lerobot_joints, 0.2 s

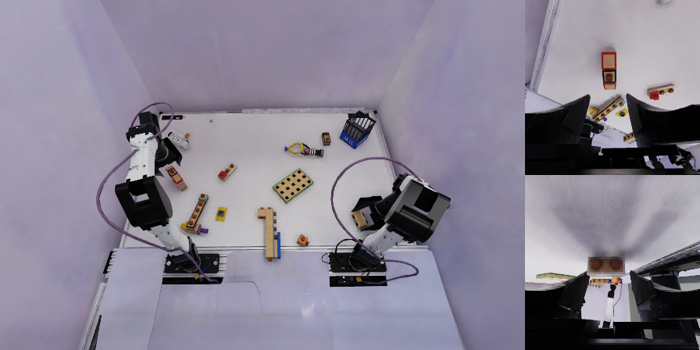R joints -36 92 46 -60 -14 40, 158 -346 29, -9 34 -94, -98 -21 1, 81. L joints 16 100 90 -64 -7 -24, 336 411 149, 23 20 -95, 66 -75 0, 70. Camera -178 27 953, 51 1 -86, 0 -100 -2
{"right_j1.pos": -35.9, "right_j2.pos": 92.0, "right_j3.pos": 45.8, "right_j4.pos": -60.0, "right_j5.pos": -13.6, "right_j6.pos": 40.2, "right_grip.pos": 99, "left_j1.pos": 16.0, "left_j2.pos": 99.9, "left_j3.pos": 89.9, "left_j4.pos": -64.4, "left_j5.pos": -7.2, "left_j6.pos": -24.4, "left_grip.pos": 85}

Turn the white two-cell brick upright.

{"right_j1.pos": -35.2, "right_j2.pos": 92.6, "right_j3.pos": 44.4, "right_j4.pos": -56.2, "right_j5.pos": -13.8, "right_j6.pos": 40.9, "right_grip.pos": 99, "left_j1.pos": 16.0, "left_j2.pos": 99.9, "left_j3.pos": 89.9, "left_j4.pos": -64.4, "left_j5.pos": -7.2, "left_j6.pos": -24.4, "left_grip.pos": 86}
